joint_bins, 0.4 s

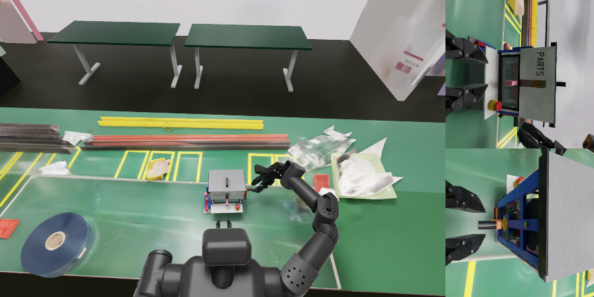R joints -85 -47 93 -73 -33 13 67, 553 -173 181, -3 50 -87, 100 7 1, 40. L joints 6 23 -65 -123 14 12 73, 336 6 159, 97 7 -24, 8 -100 2, 40. Camera -105 0 1324, 64 2 -77, 4 -100 1

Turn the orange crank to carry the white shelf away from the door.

137 137 130 134 129 127 118 20 128 128 128 128 128 128 128 95
